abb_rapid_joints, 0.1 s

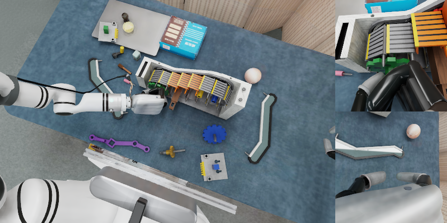R joints -22 -74 54 -93 59 -45 192, 350 -408 218, 44 40 -80, 88 -1 47, 17, tips 3 100 118, -8 119 144, -14 81 85, -30 80 74, -46 82 66. L joints -36 -90 -5 -75 128 50 67, 358 113 64, 64 3 -77, -6 -100 -8, 26, tips 8 97 122, 27 120 144, 22 86 74, 40 82 70, 57 84 62. Camera 138 -5 751, 24 8 -97, 33 -94 1
T_ROB_R: MoveAbsJ [-22.4,-74.3,53.9,-92.8,58.9,-44.8,191.6], vmax, fine, tool0;
T_ROB_R: g_MoveTo 17.0;
T_ROB_R: Set_thumb [3.3,100.1,117.7];
T_ROB_R: Set_index [-7.6,118.7,144.2];
T_ROB_R: Set_middle [-13.5,80.8,85.4];
T_ROB_R: Set_ring [-29.8,80.4,74.2];
T_ROB_R: Set_little [-46.4,81.8,66.4];
T_ROB_L: MoveAbsJ [-35.8,-89.5,-5.1,-75.0,127.6,50.3,66.8], vmax, fine, tool0;
T_ROB_L: g_MoveTo 26.2;
T_ROB_L: Set_thumb [7.9,96.6,121.6];
T_ROB_L: Set_index [27.4,120.2,144.3];
T_ROB_L: Set_middle [21.6,86.0,73.6];
T_ROB_L: Set_ring [40.4,81.7,69.7];
T_ROB_L: Set_little [56.8,83.9,61.6];

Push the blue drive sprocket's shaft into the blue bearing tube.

T_ROB_R: g_MoveTo 22.0;
T_ROB_R: Set_thumb [3.3,100.4,117.0];
T_ROB_R: Set_index [-7.6,118.1,144.0];
T_ROB_R: Set_little [-46.5,81.8,66.5];
T_ROB_L: MoveAbsJ [-35.6,-89.4,-5.1,-75.3,127.6,50.4,67.0], vmax, fine, tool0;
T_ROB_L: g_MoveTo 33.2;
T_ROB_L: Set_thumb [7.8,96.8,121.2];
T_ROB_L: Set_index [27.4,120.4,144.3];
T_ROB_L: Set_little [56.8,83.9,61.7];
